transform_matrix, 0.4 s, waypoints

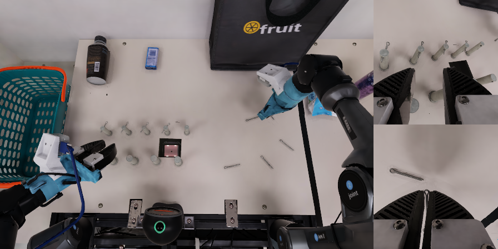R 343 -270 51, 0 6 -100, 59 -80 -5, 5. L 218 196 112, 63 -51 -58, -31 -86 41, 32. Camera 107 -24 691, 29 1 -96, 1 -100 -1
right matrix: 0.806 0.591 -0.001 0.343 0.590 -0.805 0.060 -0.270 0.035 -0.049 -0.998 0.051; gripper: 0.005
left matrix: 0.710 -0.311 0.632 0.218 0.080 -0.855 -0.512 0.196 0.700 0.414 -0.582 0.112; gripper: 0.032

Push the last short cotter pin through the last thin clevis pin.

right matrix: 0.990 0.128 0.057 0.336 0.122 -0.989 0.085 -0.191 0.068 -0.077 -0.995 0.083; gripper: 0.001
left matrix: 0.711 -0.311 0.631 0.218 0.080 -0.855 -0.513 0.196 0.699 0.415 -0.583 0.112; gripper: 0.033
